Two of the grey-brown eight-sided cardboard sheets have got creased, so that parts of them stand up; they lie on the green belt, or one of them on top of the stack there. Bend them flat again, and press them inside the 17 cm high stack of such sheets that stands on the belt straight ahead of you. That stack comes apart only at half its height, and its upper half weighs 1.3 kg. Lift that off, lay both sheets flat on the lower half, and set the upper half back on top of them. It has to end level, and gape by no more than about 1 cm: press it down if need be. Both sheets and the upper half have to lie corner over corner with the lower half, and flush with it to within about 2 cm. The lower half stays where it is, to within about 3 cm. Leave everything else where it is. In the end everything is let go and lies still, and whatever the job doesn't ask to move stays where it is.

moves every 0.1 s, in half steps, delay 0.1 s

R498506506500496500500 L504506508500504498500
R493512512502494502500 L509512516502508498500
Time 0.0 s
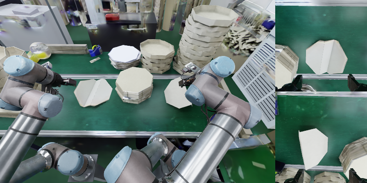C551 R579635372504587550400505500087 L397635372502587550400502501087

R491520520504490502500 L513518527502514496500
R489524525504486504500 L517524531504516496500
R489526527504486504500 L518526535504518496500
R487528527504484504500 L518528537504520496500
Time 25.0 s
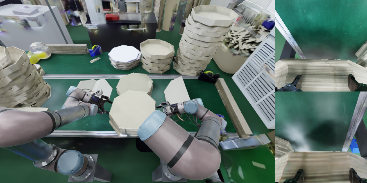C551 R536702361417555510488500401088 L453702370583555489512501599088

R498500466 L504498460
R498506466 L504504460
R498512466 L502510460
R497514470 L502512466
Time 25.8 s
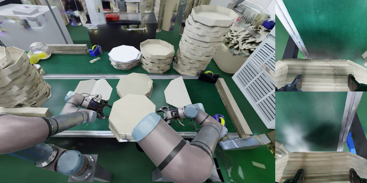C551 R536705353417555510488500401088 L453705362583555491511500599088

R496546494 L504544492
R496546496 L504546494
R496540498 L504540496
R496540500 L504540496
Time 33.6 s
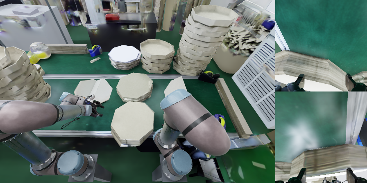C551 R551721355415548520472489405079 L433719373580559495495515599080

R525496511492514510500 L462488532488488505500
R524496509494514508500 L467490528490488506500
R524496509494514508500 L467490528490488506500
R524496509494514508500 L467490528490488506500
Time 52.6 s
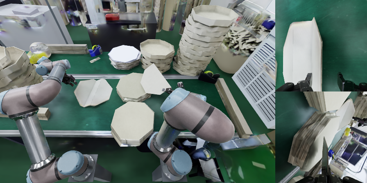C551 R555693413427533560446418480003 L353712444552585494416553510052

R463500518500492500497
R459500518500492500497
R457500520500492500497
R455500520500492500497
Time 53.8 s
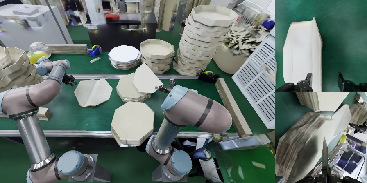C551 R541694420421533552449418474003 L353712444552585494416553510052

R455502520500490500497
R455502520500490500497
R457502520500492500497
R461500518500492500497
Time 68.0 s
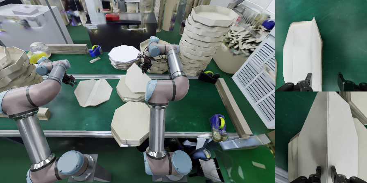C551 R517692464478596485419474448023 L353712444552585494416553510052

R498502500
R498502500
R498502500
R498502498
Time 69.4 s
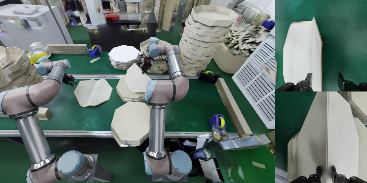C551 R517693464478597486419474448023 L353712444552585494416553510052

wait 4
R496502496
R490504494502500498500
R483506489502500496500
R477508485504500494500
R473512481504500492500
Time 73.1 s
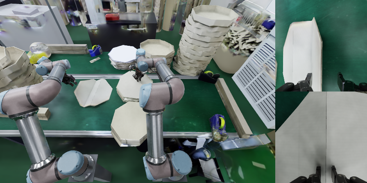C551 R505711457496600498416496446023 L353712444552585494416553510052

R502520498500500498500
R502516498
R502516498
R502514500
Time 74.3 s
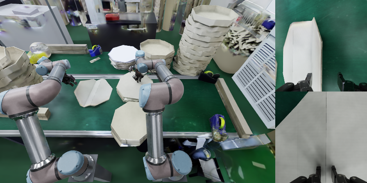C551 R505715457498600499416498446023 L353712444552585494416553510052

R502514498
R502512498
R502512498
R502510498
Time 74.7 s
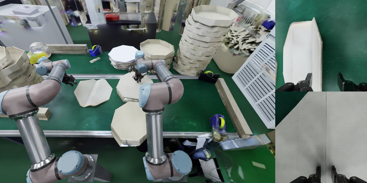C551 R505715457499600499416498446023 L353712444552585494416553510052

R502508498
R502508498
R502508498
R502508498
R502508498
R502508498
R502510498
R502512498
R502514498
R504514498
R504516498
R504516498
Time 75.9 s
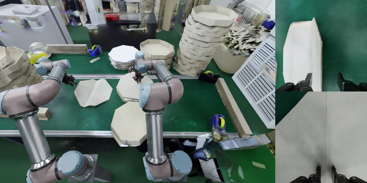C551 R505716457499600499416498446023 L353712444552585494416553510052

R504516498
R504516498
R504516498
R504516498
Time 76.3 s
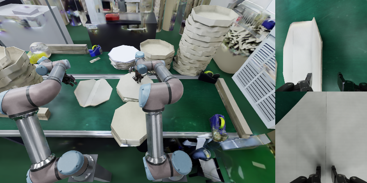C551 R505717457499600499416498446023 L353712444552585494416553510052

R504516498
R504516498
R504516498
R504516498
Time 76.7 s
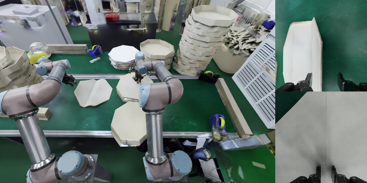C551 R505718457499600499416498446023 L353712444552585494416553510052

R504516498
R504516498
R504516498
R504516498
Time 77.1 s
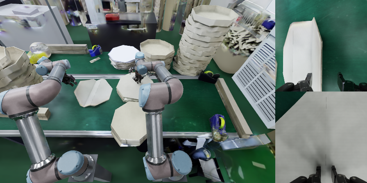C551 R505719457499600499416498446023 L353712444552585494416553510052

R504516498
R500500500
hold
hold
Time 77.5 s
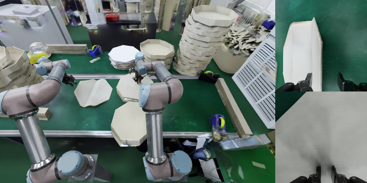C551 R505719457499600499416498446023 L353712444552585494416553510052

hold
hold
hold
hold
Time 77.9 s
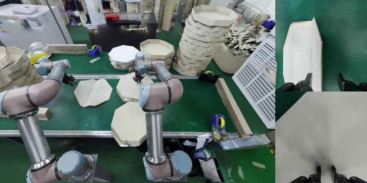C551 R505719457499600499416498446023 L353712444552585494416553510052

hold
R500490500502500500500 L506506500498500496500
R500478500 L510512500498500492500
R500466500502498502500 L516518503497500488500
R500454500 L518522503497500486500
R500446500504496504500 L520524503497500484500
R500446500 L520524503497502484500
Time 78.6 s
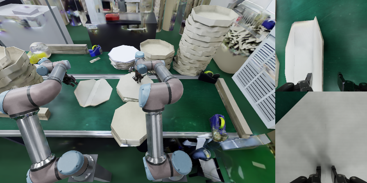C551 R505716457499600499416498445023 L355714444556583493418556510052

R500446500506494506514 L522526503499502484484
R500444500508492508514 L524526501499502484484
R500444502507490510514 L526528499499500484484
R500444500509488512514 L528528499497500484490
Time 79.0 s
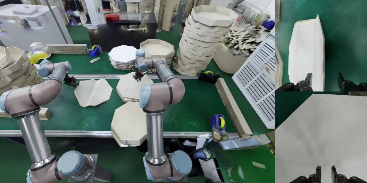C551 R505710457497600501418497444029 L357717444561579492422562510046

R500444502509486512500 L528530497497500484500
R500444502509486512500 L528530497497500482500
R502454502509488510500 L524526497497500486500
R502454500509488510506 L526526497499500486485
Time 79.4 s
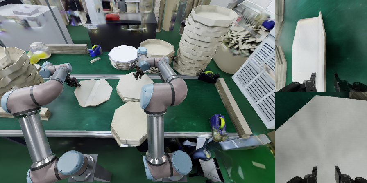C551 R505704457492600504421496439037 L361720444566574491426567509036

R502452500509488512506 L526526495499500486485
R500450500509486512506 L530528495499500486485
R500448500509486514506 L532530496497500484490
R500452500509486512500 L530528495497500486500
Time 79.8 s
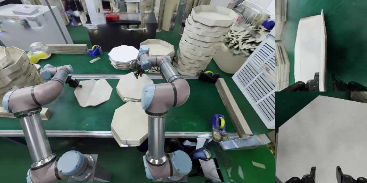C551 R505699457487599506424494435043 L364723444571570491430571509023

R500464500508490508500 L522522497498500490500
R502474500506494506500 L514516497498500494500
R502484500 L508510498500500496478
R502488500 L504506498500500498478
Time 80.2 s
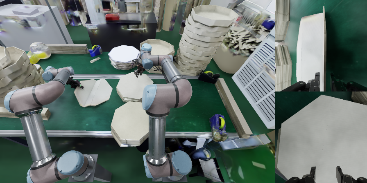C551 R505695457482598509428493431043 L366725443574567490434575508021

R502492500 L504504500500500498478
R502494500
R500494500 L502502500500502500492
hold
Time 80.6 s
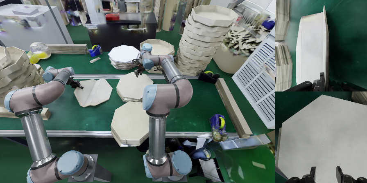C551 R505694457482598509428493431043 L367725443574566490434575508003

hold
hold
hold
hold
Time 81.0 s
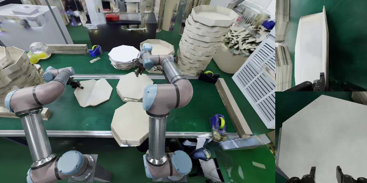C551 R505694457481598509428493431043 L367726443574566490434575509003

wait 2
L500488500
L500476500
L500474500
L498464500
L498454502
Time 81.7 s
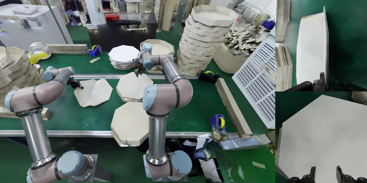C551 R505694457481598509428493431043 L367725443574566489435575508003

L498450502
L498446502
L498444502
L498450502
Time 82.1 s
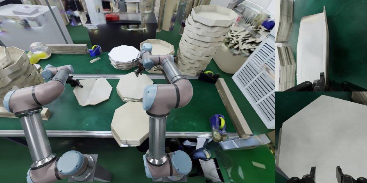C551 R505694457482598509428493431043 L367720443574566489435575509003

L498450502
L498450502
L498446500
L498446500
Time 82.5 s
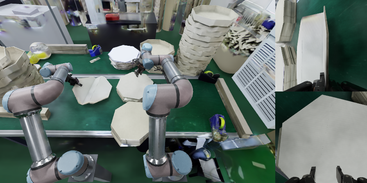C551 R505694457482598509428493431043 L367715443574566489435575509003

L498446500
L498450502
L498454502
L498456502
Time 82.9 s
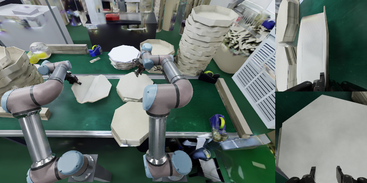C551 R505694457482598509428493431043 L367710443574566489435575509003

L498460500
L498462500
L500466500
L500468500
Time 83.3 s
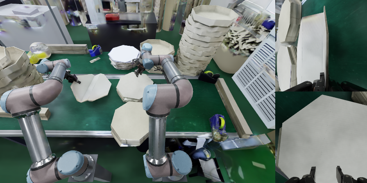C551 R505694457482598509428493431043 L367705443574566489435575509003

L498470500
L498472502
L498474502
L498476502
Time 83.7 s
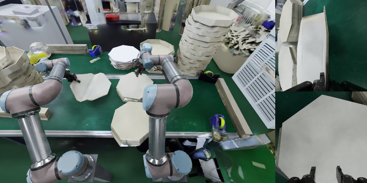C551 R505694457482598509428493431043 L367703443574566489435575509003

L498478500
L500478500
L500480500
L498480500
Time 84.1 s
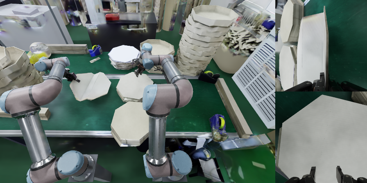C551 R505694457482598509428493431043 L367701443574566489435575509003

L498482500
L498484500
L498484500
L498484500
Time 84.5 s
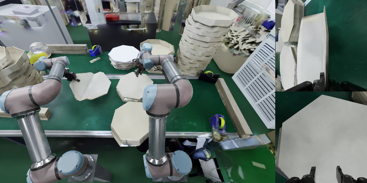C551 R505694457482598509428493431043 L367700443574566489435575509003

L498484500
L498486500
L500486500
L500488502
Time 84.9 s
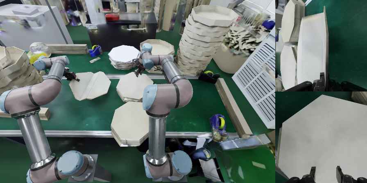C551 R505694457482598509428493431043 L367698443574566489434575509003

L500488502
L498488502
L498490500
L500492500
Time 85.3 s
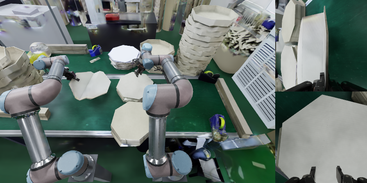C551 R505694457482598509428493431043 L367697443574566489434575509003

L500494500
L500496500
hold
hold
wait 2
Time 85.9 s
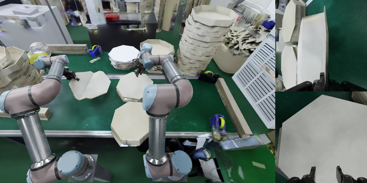C551 R505694457482598509428493431043 L367696443574566489434575509003

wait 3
R500500500500498500500 L512500501
R500502500502496502500 L524500503
R500502498504494504500 L534500506
R500502498504494504500 L536500506
R502500498504494506505 L538500506
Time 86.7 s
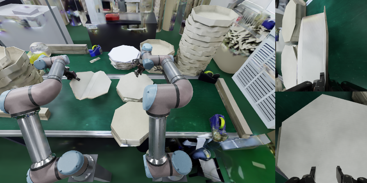C551 R505694457481598510429493430043 L369697444574566489434575509003

R502500498504494506505 L542500506
R502500498504494506505 L544500506
R500500498504494506500 L548500506
R500500498506494506500 L548500506
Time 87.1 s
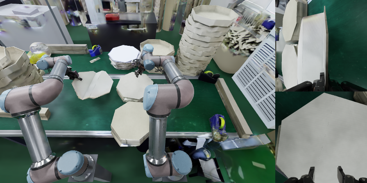C551 R505694457478597511431492428048 L374697444574566489434575509003

R500500498506494506500 L550500506
R500500498506494506500 L550500506500502500497
R500500498506492506500 L550500506
R500500498504492506500 L550500508
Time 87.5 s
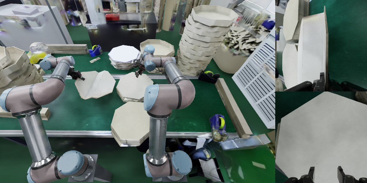C551 R504695456475596512433492426048 L380697445574566489434575509003

R500500498504492506500 L550500508
R502500498504494506500 L550500508
R502500498506494506500 L550500506
R502500498506494506500 L550498506
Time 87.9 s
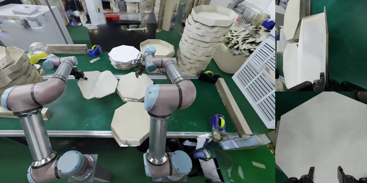C551 R504695456472595513436491424048 L385697446574566489434575509003

R500500496506494506500 L550498506500502500497
R500500496506492506500 L550498506
R500500496504492506500 L550500506
R500500498504494504500 L540500506
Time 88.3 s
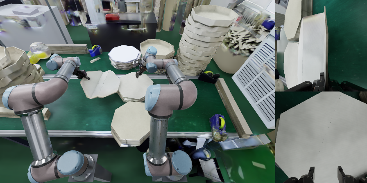C551 R504695456469594514439492421048 L392697447574566488434575510003

R500500498504494506506 L540500506
R500500498504494506506 L542500506
R502500498504494506506 L544500506
R502500498504494506506 L548500506500502498497
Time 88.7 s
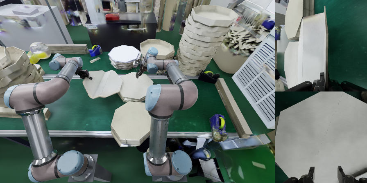C551 R504695455466593514441491420051 L397697448574567488434575510003

R502500498506494506500 L548500506
R500500498506494506500 L550500508
R500500498506494506500 L550500508
R500500498506494506500 L550500508
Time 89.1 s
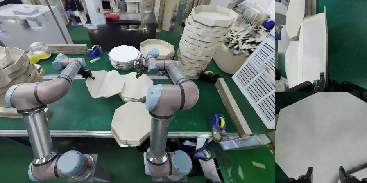C551 R504695455463592515444491418054 L403697448574566488435575510003

R500500498504494504500 L542500506
R500500498504494504500 L542500506
R500500498504494506500 L542500506
R500500498504494506500 L544500506500502500497
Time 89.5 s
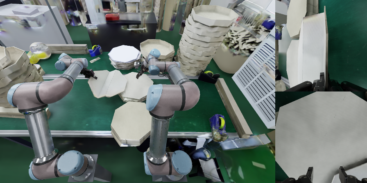C551 R504695455461591516446492416054 L408697449574566488435575510003

R502500498504494506500 L546500506
R502500498504494506500 L548500506
R502500498506494506500 L550500506
R500500498506494506500 L550500506
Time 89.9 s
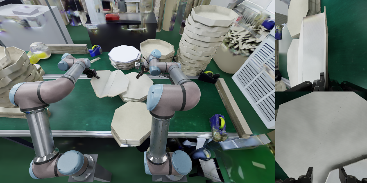C551 R504696454458589516449492415054 L413697450574566487435575511003

R500500498506492506500 L550500506
R500500498504494506500 L542498506
R500500498504494506506 L542500506
R500500498504494506506 L542500506500502500497
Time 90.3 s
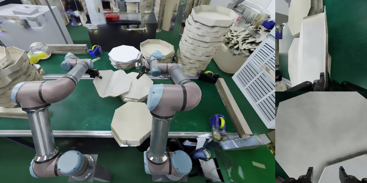C551 R504696454455588517452492413054 L419697451574566487435575511003

R500500498504494506506 L544500506
R500500498504494506506 L546500506
R502500498504494506500 L548500506
R502500498506494506500 L550502506
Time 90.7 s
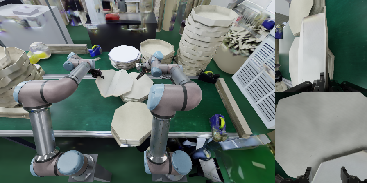C551 R504696454452586517454492411060 L424697451574566487435575511003

R502500498506494506500 L550502506
R500500496506492506500 L550502506
R500500498504494504500 L542500506
R500500498504494504500 L542500506500502500497
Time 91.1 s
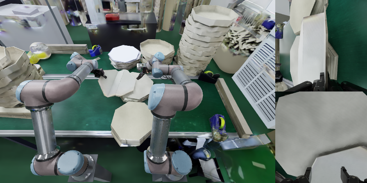C551 R504696453450585517457493410060 L430697452574566486435575512003

R500500498504494504500 L542500506
R500500498504494506500 L544500506
R500500498504494506500 L546502508
R500500498504494506500 L548502508
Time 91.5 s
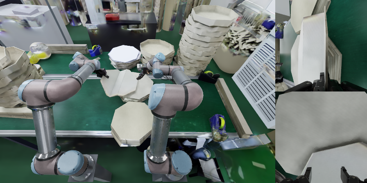C551 R504696453447583517460494409060 L435697453574566486435575512003

R502500498506494506500 L550504508
R502500496506494506500 L550506508
R502500496506492506500 L550506506498502500497
R500500498504494506500 L542506506
